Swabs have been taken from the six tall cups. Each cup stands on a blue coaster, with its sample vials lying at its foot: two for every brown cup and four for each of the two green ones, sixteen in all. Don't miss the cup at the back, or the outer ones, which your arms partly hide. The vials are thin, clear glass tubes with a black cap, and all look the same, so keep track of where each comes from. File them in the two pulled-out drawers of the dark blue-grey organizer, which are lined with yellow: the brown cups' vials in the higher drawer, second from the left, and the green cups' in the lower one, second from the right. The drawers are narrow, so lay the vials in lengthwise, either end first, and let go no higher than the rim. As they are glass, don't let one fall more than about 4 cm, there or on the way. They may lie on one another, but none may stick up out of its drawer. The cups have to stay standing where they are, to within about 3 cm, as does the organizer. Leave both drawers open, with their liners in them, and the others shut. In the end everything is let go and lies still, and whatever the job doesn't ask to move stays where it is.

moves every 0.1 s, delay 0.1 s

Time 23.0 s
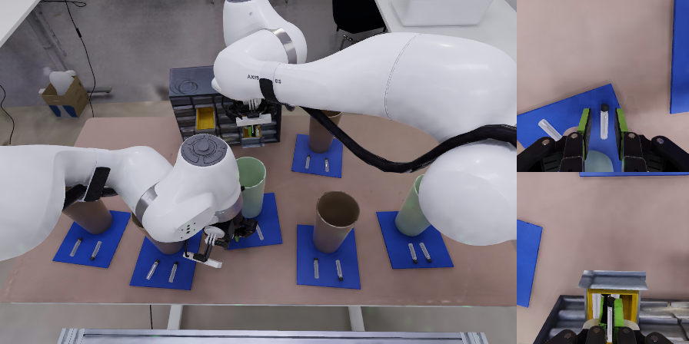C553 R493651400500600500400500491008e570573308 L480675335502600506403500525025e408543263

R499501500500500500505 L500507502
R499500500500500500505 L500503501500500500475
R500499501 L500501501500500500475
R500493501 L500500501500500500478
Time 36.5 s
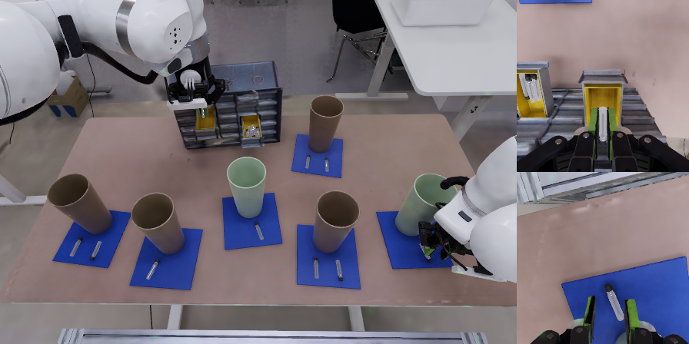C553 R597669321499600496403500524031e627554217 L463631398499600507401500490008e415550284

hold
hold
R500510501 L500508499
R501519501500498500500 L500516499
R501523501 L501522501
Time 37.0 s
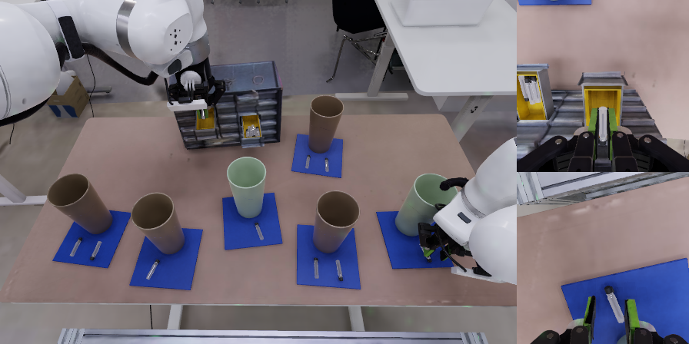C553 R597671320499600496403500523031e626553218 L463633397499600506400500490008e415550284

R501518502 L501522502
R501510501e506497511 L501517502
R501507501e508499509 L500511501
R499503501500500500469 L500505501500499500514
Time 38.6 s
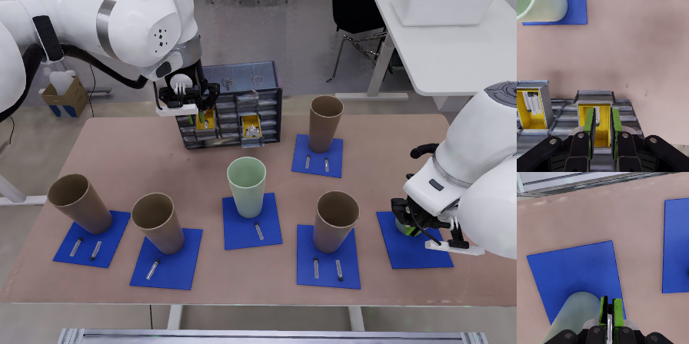C553 R575648327500600498401500517008e632552227 L460627385500600505400500491020e408546274

R454481549500494500492 L478496436500506500500
R453487551500494500492 L478498436500507500500
R452490549500493500492 L477498436499508500500e464504444
R451494549500493500492 L477498435499508500500e462510445
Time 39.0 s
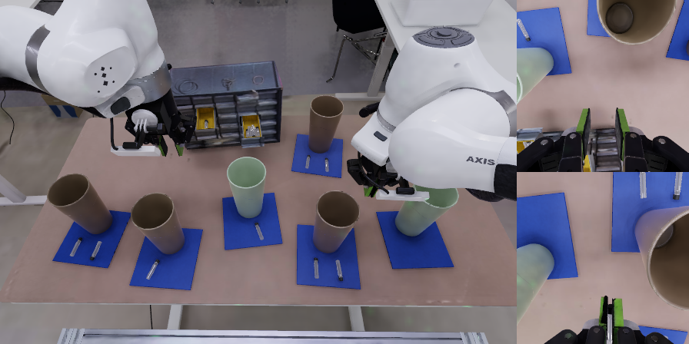C553 R555641347500600499400500508008e617544249 L450625358500600504400500501027e391543251

R449496548500493500492 L477499436499508500500
R448499547500494500492 L477506436499509500500
R448499546500494500492 L477511437499509500500
R447498545500494500492 L479525444499507500500e447533469
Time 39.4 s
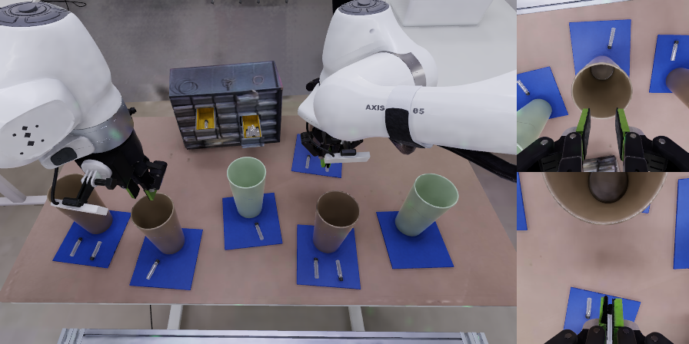C553 R531641369500600500400500496008e594545270 L440627327500600501401500516027e372552229

R447498544500495500492 L481534449499506500500e444536479
R446499544500497500492 L489551466499506500500
R446499544500498500492 L493559482500504500500
R450499541 L498564498e493499512
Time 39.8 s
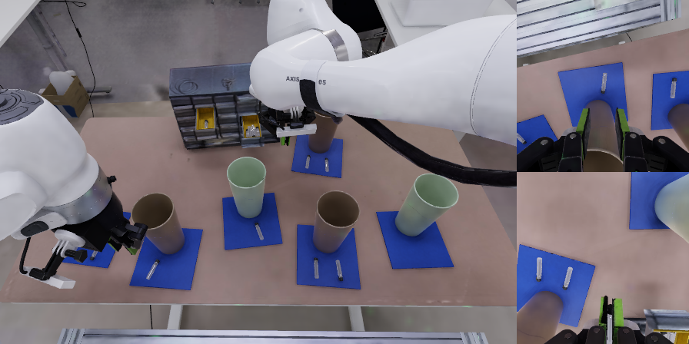C553 R511641384500600501400500491008e577554285 L434642312500600499403500523027e357562221

R454499538 L501561502e495491525
R467500528 L503544503
R478501519 L502530503
R492499508 L499512504
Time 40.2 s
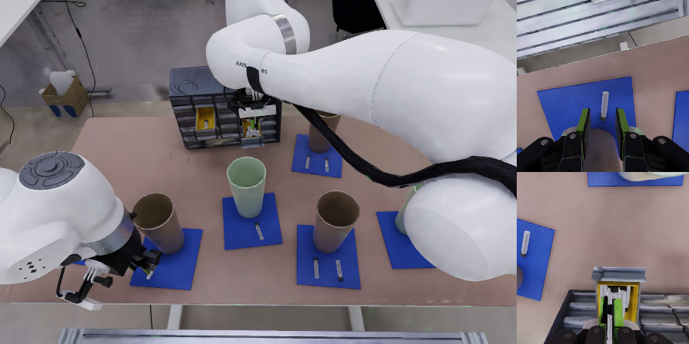C553 R494642398500600500400500491008e564568298 L434664311500600500403500524027e356560227

R498497502 L500504502e496500506
R500498499 Le493502505
hold
hold
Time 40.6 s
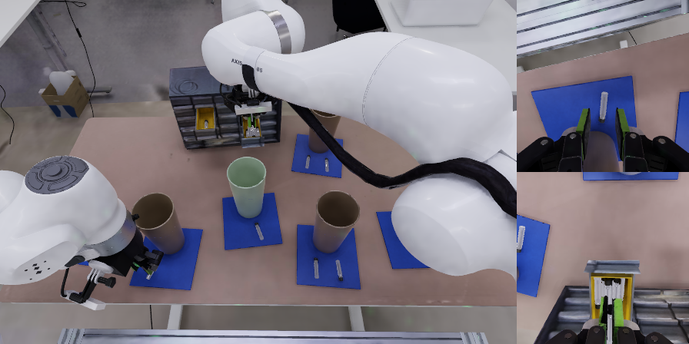C553 R493642399500600500400500491008e562571300 L434666312500600500403500524027e357558229

hold
hold
R501505500 L500515500
R501512500 L500530500
R500519501 L501532500
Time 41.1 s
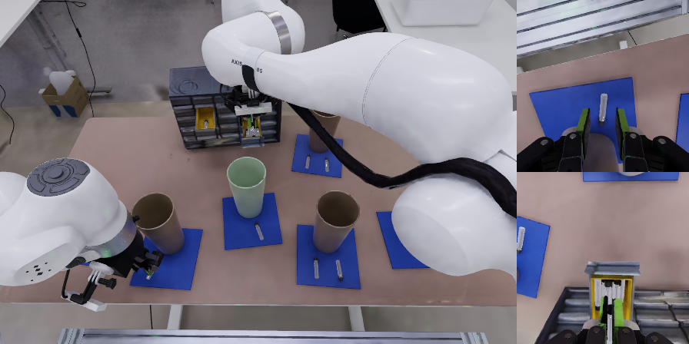C553 R493643399500600500400500491008e562571300 L434669312500600500403500524027e357558231

R499521501 L502520502e484500535
R499516501 L502508502
R499511501 L501506500
R499504500500499500514 L499503501500500500473
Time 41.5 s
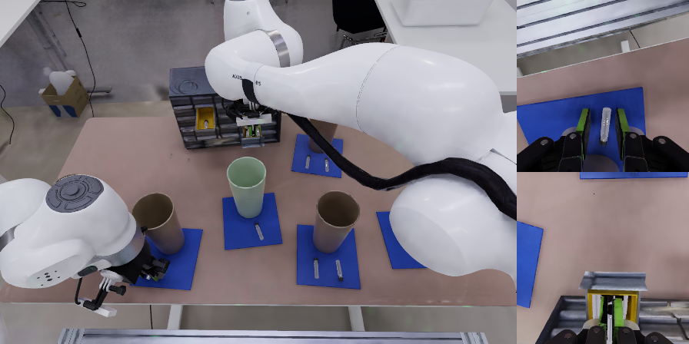C553 R493651399500600500400500491008e562572301 L434677312500600500403500524027e354557241

R500502500500499500505 L499502500500500500473e495503505
R500501501500500500505e505500504 L500501500500500500476e494503505
R500500501e506500505 L501500499500500500486
R501493502 L499490499500500500492
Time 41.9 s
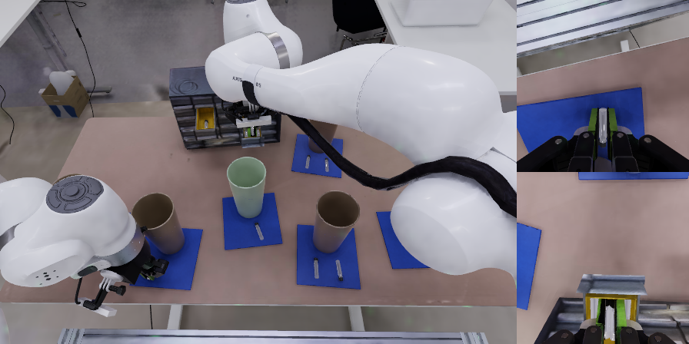C553 R493651399500600499400500491012e562572301 L434677312500600500403500524008e351559241

R500486500 L497479500500500500492
R499478498 L488460502499500500492
R501475500 L479450503
R502475491 L472444511500498500492e474534474
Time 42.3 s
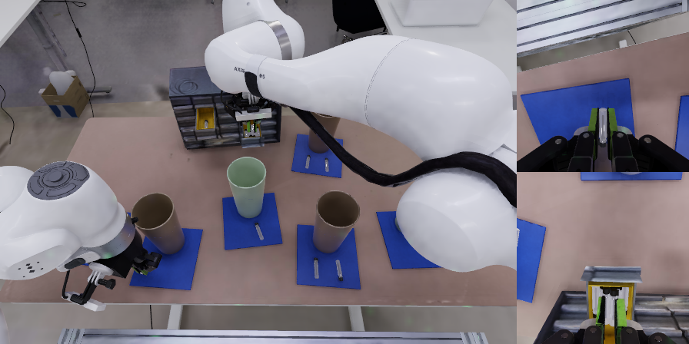C553 R493643399500600500400500490012e564569300 L430663313500600500403500524008e345566235

R502478481 L471446516500496500492e484524483
R504480460501499500510 L479451530500495500492
R507482446501497500510 L486454541500494500492
R509485437502496500508 L500464553499493501492
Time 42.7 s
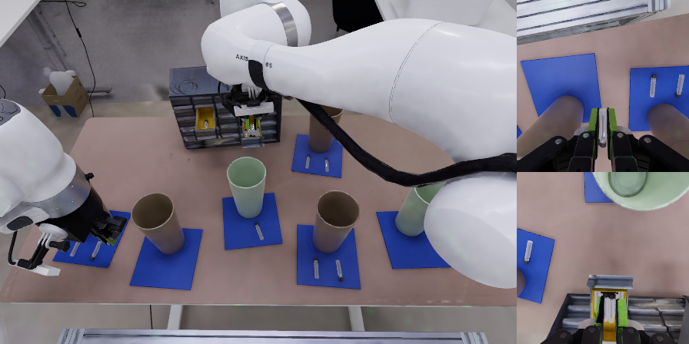C553 R494635388500600500401499489019e568563293 L420644323501600502401500517008e341571231

R508486437503495500500 L510472557499492501492
R507490438503494500500 L523482560500492500492e535461554
R507492436503494500500 L529487559500492499492e540467551
R508501440503494500500 L533492557500492499492
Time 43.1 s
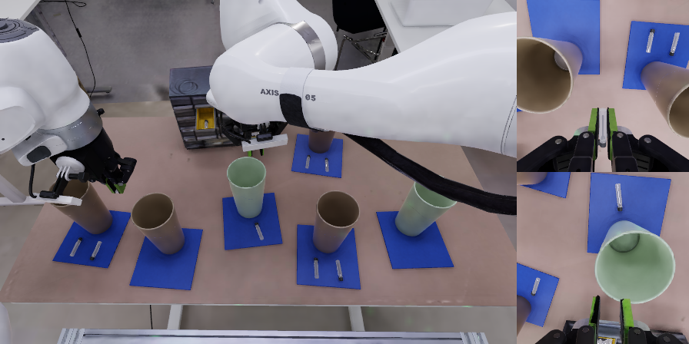C553 R497628357499600502402499480023e583548273 L427633349500600503400500504008e358555250

R507509442503494500500 L537494557500492500492
R505527455503495500500 L541497555500493500492
R503539466503496500500 L541498555500493500492
R501555483503496500500 L541498554500495500492
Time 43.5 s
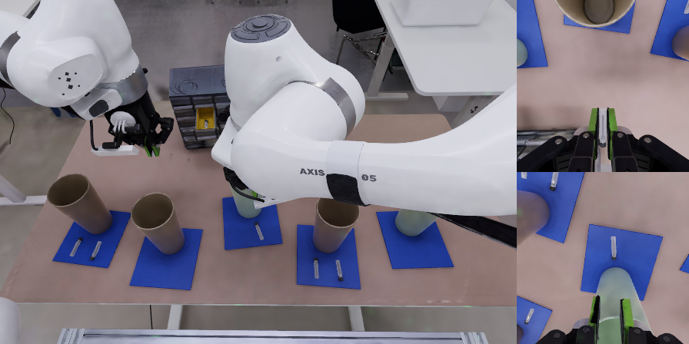C553 R499635338498600504404499473023e592543264 L441631369500600503400500493008e379547265

R499562491503496500500 L543498553500497500492
R497561500502497500500 L540499549
R496556504 L536500545
R497538506 L524500531
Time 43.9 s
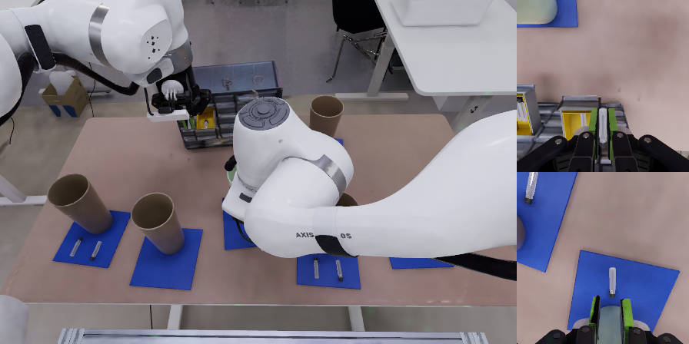C553 R499663335498600506405500469023e587545266 L460631392499600504401500489008e415547276

R498526504 L514499521
R498509501 L505498508
R498502500 L502499502e497500505
Le495499503
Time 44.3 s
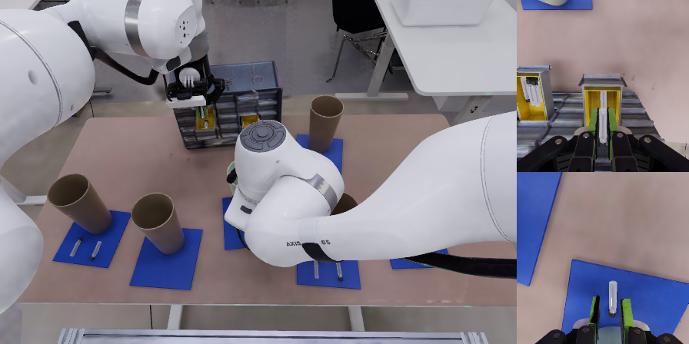C553 R499669336498600506405500469023e583546269 L463631397500600503401500490008e427552280

hold
hold
hold
hold
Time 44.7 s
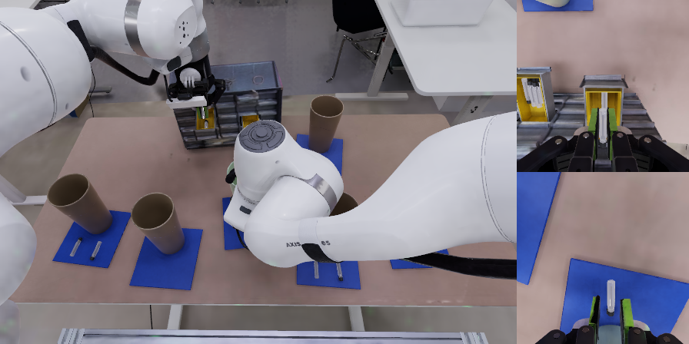C553 R498669336498600506405500469023e583546269 L464631397500600503401500490008e426552280

hold
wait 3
R500510500 L500508501
R499519501 L500515501
R498523502 L500522501
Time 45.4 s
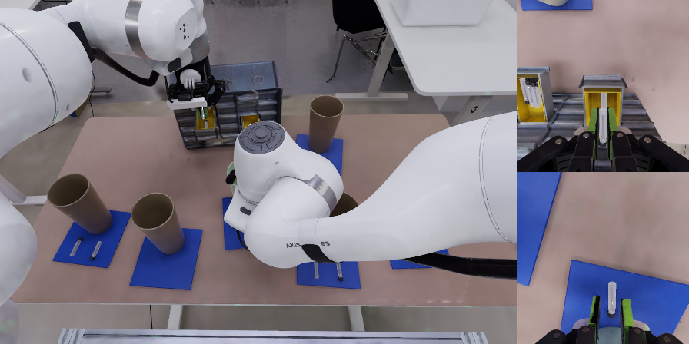C553 R498671336498600506405500469023e582547270 L463633397499600504401500489008e426552280

R498518502 L502522501
R499510501 L501516501e495500506
R499507501 L501510501e492499506
R499504501501499500477 L499503500500500500514
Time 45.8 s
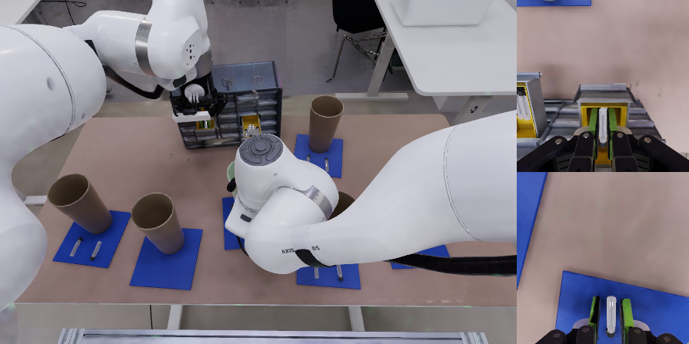C553 R498677336498600506405500469023e579548272 L463641397499600504401500490008e427553281

R499502501501499500477 L500500499500500500505
R500502500500500501480 L502500499500500500505
R500502499500500501491 L501499500
R500495499500500501492 L500493500
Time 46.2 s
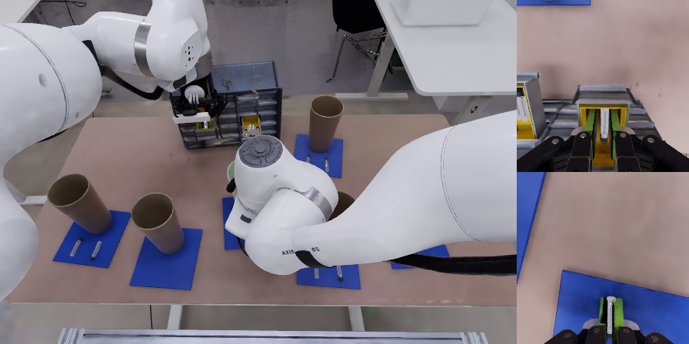C553 R498678337498600507405501468008e579548272 L463641397499600504401500490012e425552282

R501489498500500500492 L500486500e490497502
R504476498499500500492 L499478499e487496502
R507468498 L499473499
R512460500500501500492 L494479492
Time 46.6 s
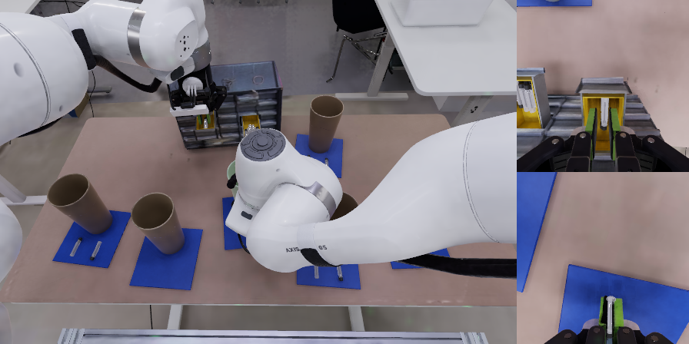C553 R499671336498600507405500468008e583546270 L463635397500600504401500490012e422551282

R517457501500502500492 L490486485
R522457508500503500492 L476495470499499500523
R524460513500504500492 L468500460499498499523
R522465523501504500492 L462506452500497499520
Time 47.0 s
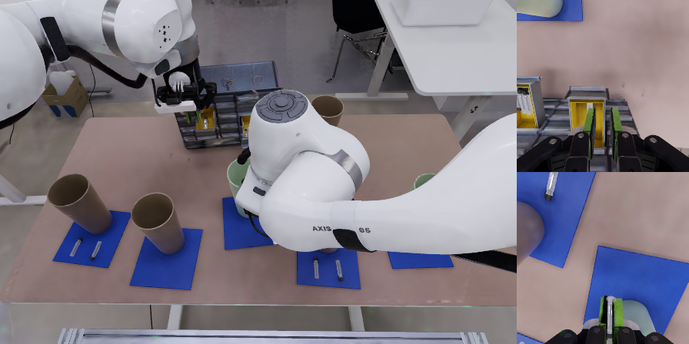C553 R508651339498600507404500473008e594543263 L455630387499600502401499488024e408547275

R520468528501504500492 L460508451500497499511
R514475535500504500492 L460508449499496499500
R508480539500504500492 L461508449499495499500
R496488543500505500492 L461509449499494500500e451508457
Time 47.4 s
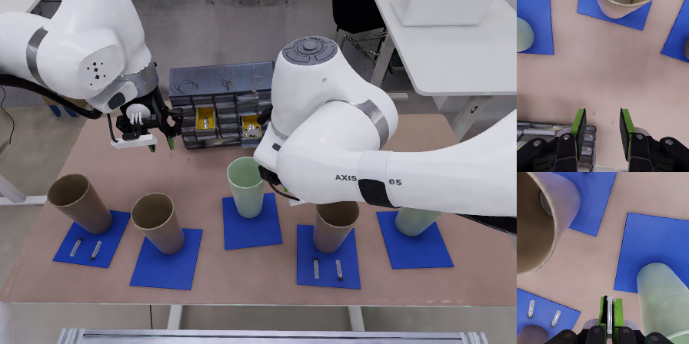C553 R514641351498600509402500478008e596543263 L440633369501600501402501483036e385544263

R489492546500505500492 L461510449499494500500e457512453
R483496547500505500492 L462513450499495500500
R481498546500504500492 L463516449499495500500
R477501544500504501492 L464523451499495500500
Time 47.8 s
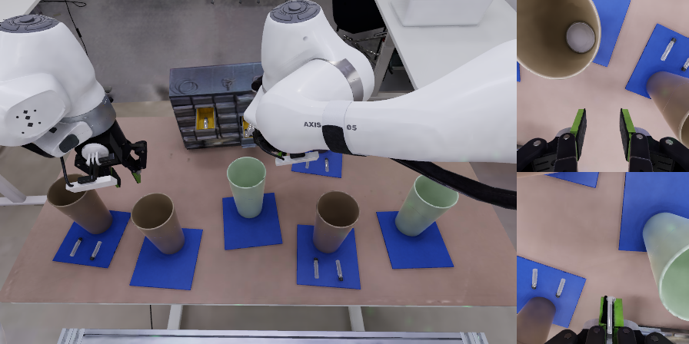C553 R510638370499599510401501486008e586547274 L424638348501600498403501474036e367550245

R476502543500503501492 L463527454499495500500
R475502542 L462533461499496500500
R474502541499501500492 L460535466500497500500
R477503536 L463538476
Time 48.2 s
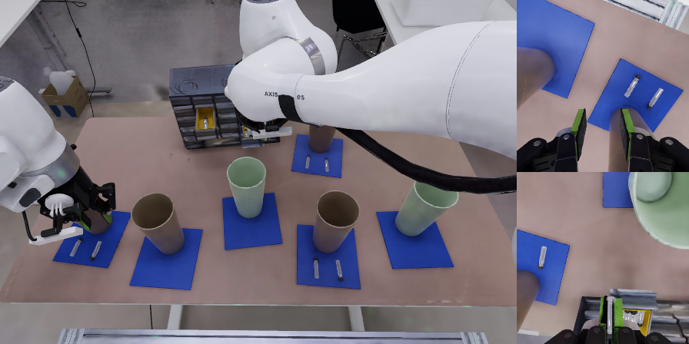C553 R500639388499599511401500490008e574555286 L408650330501600496405500468036e357560226

R481504531 L466538483
R487503520 L479531491
R491503513 L490523497
R496502505 L498511500
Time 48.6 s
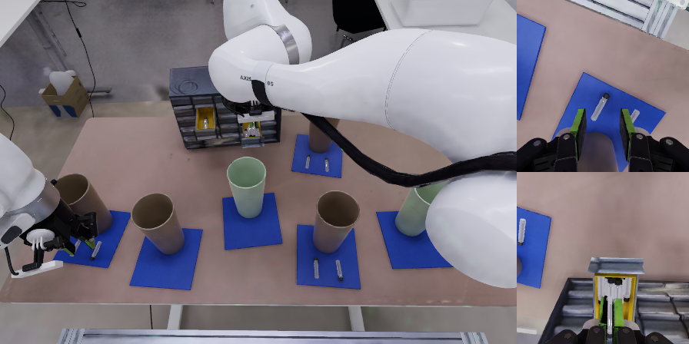C553 R494641399499599510400500490008e566564296 L397664323502600497406500467036e357565216

R498500501 L498504501
L499498501
hold
hold
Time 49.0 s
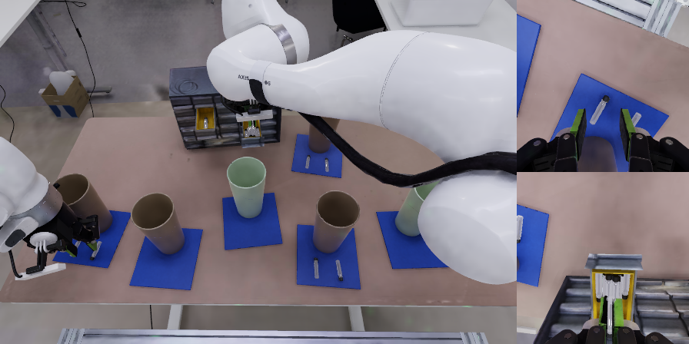C553 R493642400499599510400500490008e566566297 L397666323501600497405500467036e357565216

hold
hold
hold
R500506500 L500514499
R499511500 L500529498
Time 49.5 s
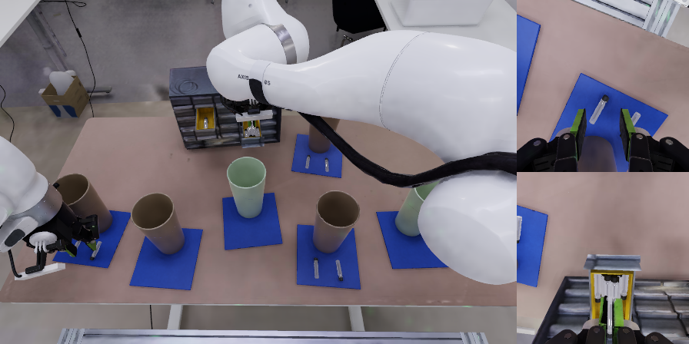C553 R493642400499600510400500490008e566566297 L397667323501600497406500467036e358564217

R499519501 L501532500
R499522501 L501521502
R500517501 L499509502
R500510501 L499508501
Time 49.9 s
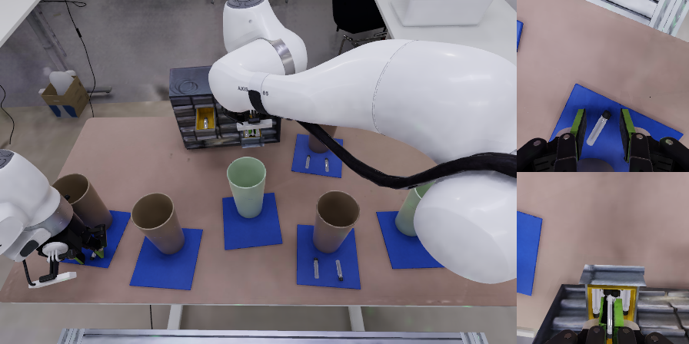C553 R493649400499600510400500490008e565567297 L397676322501600497406500467036e360560221

R499504501501500500514 L500505501500500500464e494501506
R499503501501500500505 L500503501500500500464e493502505
R500501501500500500505 L500501501500500500467
R501499501 L500501500500500500477
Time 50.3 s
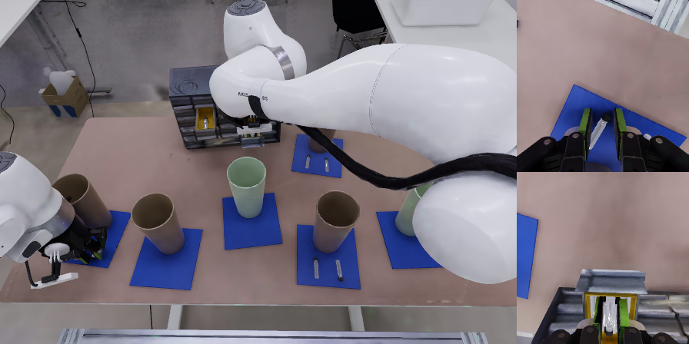C553 R493651400499599510401500490014e565567297 L397678323501600497406500467018e359560223

R500493501 L501493500500500500486
R499488500 L502485500500500500492
R500480500 L510470501500500500492
R501475500e507496501 L517462502500500500492e484515493
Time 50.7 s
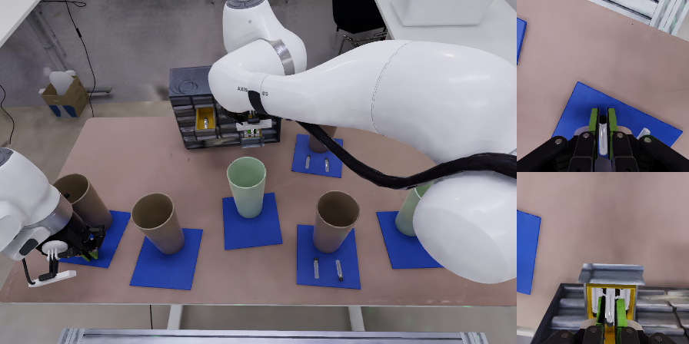C553 R493646400499599510401500490012e566566297 L398672323502600497406501467008e356563221

R504474488e512487493 L527457507e484507508
R507475476 L532456511499502500492
R511479452501501499510 L534458522499504500492
R515482439501501500510 L530462529500504501492
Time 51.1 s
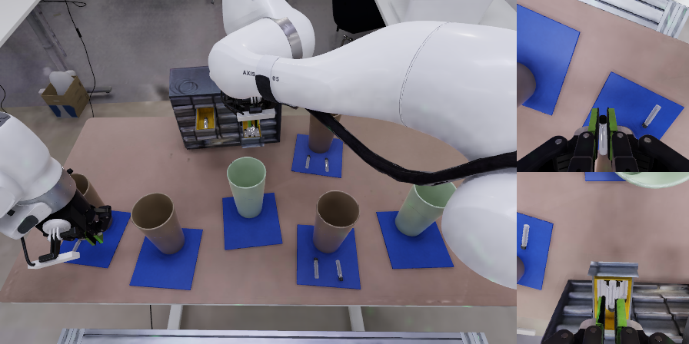C553 R494636393499600509400500490013e570560292 L409656326502600498405501469008e352564224

R519489431501501500508 L528468538500504501492
R520493433500502500500 L528471539500504501492
R518499434 L529477543500505500492
R517502433500502500500 L530482545500505500492
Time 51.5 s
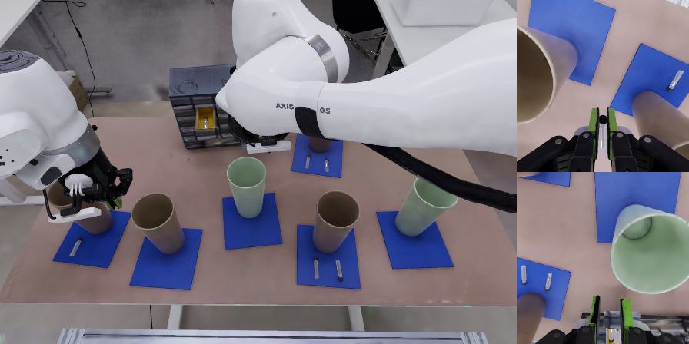C553 R501631365499600508400500492023e585547273 L421642342501600499403500475008e359554241

R520508433 L532488546500505500492
R521511434500502500500 L534490547500505500492
R524518437501503500500 L535491546500505500492
R526522440501503500500 L534491546500505500492
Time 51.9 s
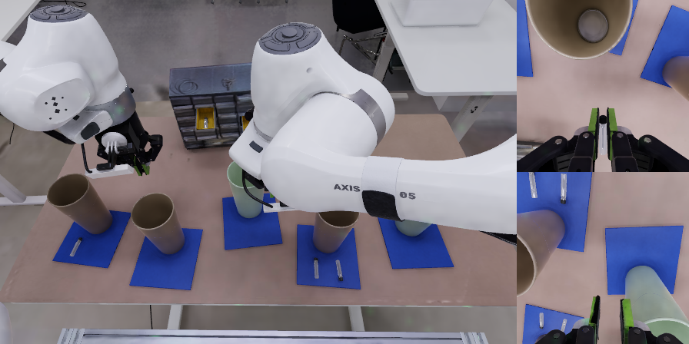C553 R509634336500600507400500495023e601542257 L434637360500600499402500483008e375547258

R533529446 L535491546500504500492
R538532452500502501500 L536492547500504500492
R545538466 L536493546
R549542475 L535493545
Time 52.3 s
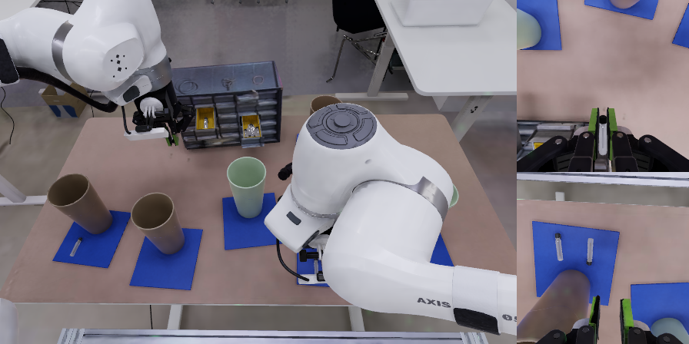C553 R524646315500600507400501498023e616543244 L449633379500600500401500488008e398545271

R547546490 L530493539
R543546499e509505486 L526494534
R526536505 L517497523
R512527504 L511499516
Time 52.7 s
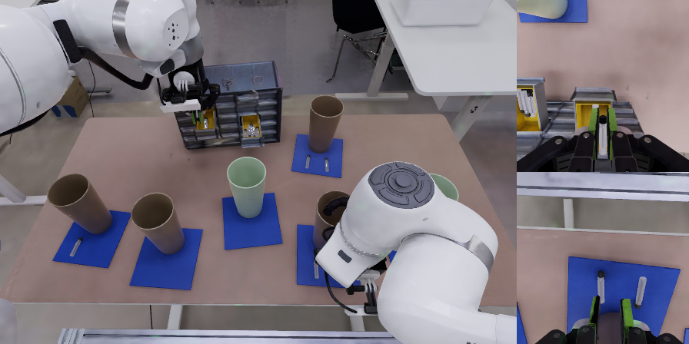C553 R543666310500600507400500498023e624546237 L462631394500600500401500489008e421550280

R501512502 L505500507e501503508
R500505502 L501500503e496500504
hold
hold
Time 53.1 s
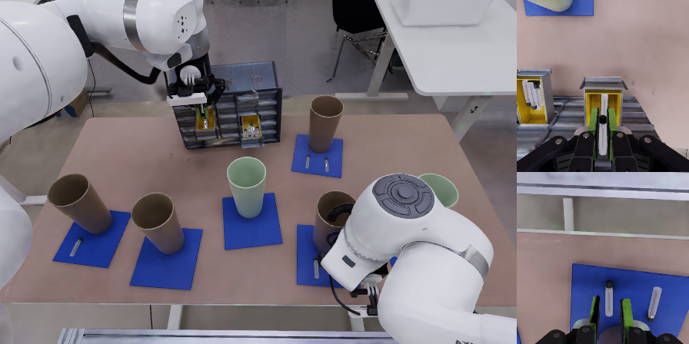C553 R543669310499600507400499498023e622545238 L463631396500600499401500489008e424552283

hold
hold
hold
hold
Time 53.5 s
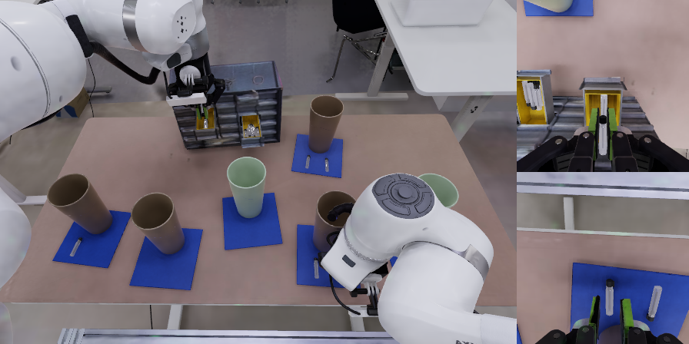C553 R543669311500600507400500498023e622545238 L463631396500600499401500489008e424552283

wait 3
R501509501 L500507500
R501519502500499500500 L500515500
R500523503 L500522500
R499518503 L502522500
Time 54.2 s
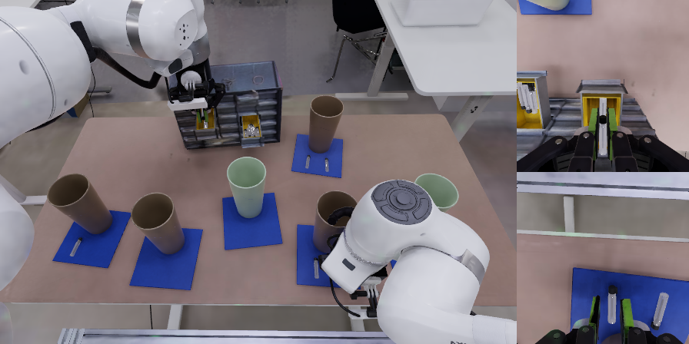C553 R544674311500600507400500498023e620545240 L463635396499600500401499489008e424552283

R499509502 L502515500
R500506501 L501510500e494500504
R500504501500500500477 L501504500500501499514e492499504
R500502501500500500477 L499502500500500500505
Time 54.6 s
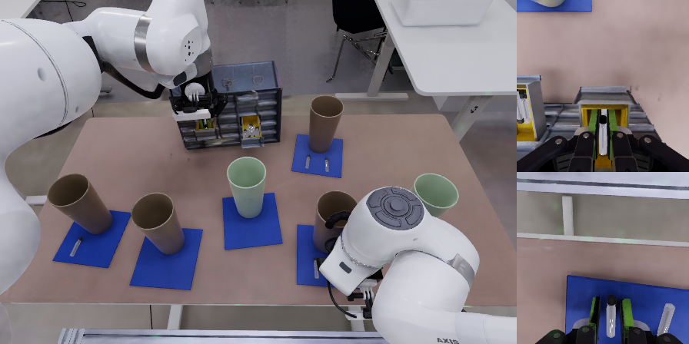C553 R544678311499600507400500497021e616543243 L463641396500600500401500489008e425553284

R500502500499500499480 L501499499500500500505
R500502499499500500491 L501498499
R498491498499500500492 L501492499
R496481496500500500492 L500486499
